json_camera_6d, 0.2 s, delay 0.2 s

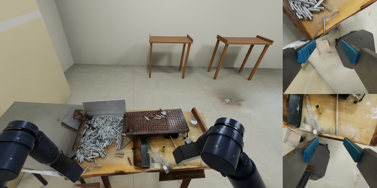R 190 273 569, -8 61 79, 97 -15 21, 56. L -270 314 527, 6 74 67, 90 25 -35, 56. Base. Head 0 36. Camera 664, 0 -81 -58
{"right": {"position": [0.190, 0.273, 0.569], "rotation": [-0.248, -0.775, 0.581, 0.965, -0.150, 0.213], "gripper": 0.056}, "left": {"position": [-0.270, 0.314, 0.527], "rotation": [0.429, -0.626, 0.652, 0.902, 0.252, -0.351], "gripper": 0.056}, "base": [0.000, 0.000, 0.000], "head": [0.000, 0.620]}

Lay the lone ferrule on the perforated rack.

{"right": {"position": [0.190, 0.273, 0.569], "rotation": [-0.248, -0.776, 0.580, 0.965, -0.150, 0.213], "gripper": 0.055}, "left": {"position": [-0.270, 0.315, 0.527], "rotation": [0.429, -0.626, 0.652, 0.902, 0.252, -0.351], "gripper": 0.055}, "base": [0.020, -0.002, 0.000], "head": [0.000, 0.620]}
